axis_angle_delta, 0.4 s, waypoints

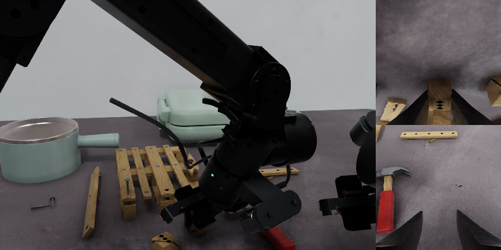R 161 -213 70, 82 4 -57, 4 -100 -2, 36. L 233 -16 18, 43 26 -86, -53 85 -1, 21. Camera -227 59 315, 94 -13 -30, -13 -99 0

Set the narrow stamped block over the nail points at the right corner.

right position: 0.0 0.0 0.0; gripper: 3.6
left position: -0.2 0.2 -0.2; rotation: 0.68 0.43 0.59 0.8; gripper: 3.6
